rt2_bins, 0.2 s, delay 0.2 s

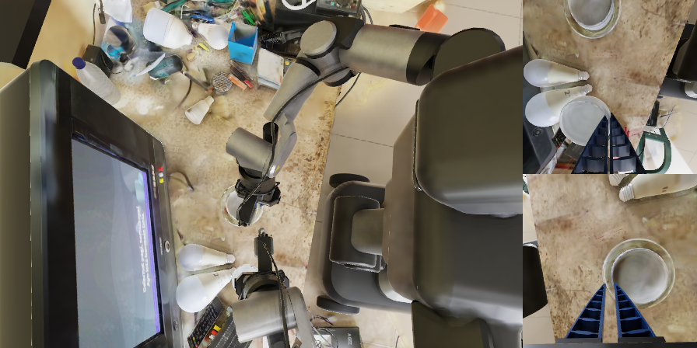R 327 -17 90, -4 27 -96, 98 -16 -9, 12. L 291 183 170, 11 -15 -98, -98 -19 -8, 2. Camera 298 119 1049, 3 -23 -97, -99 -15 0

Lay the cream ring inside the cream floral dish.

0 127 86 138 128 128 128 221 138 92 119 128 128 128 255
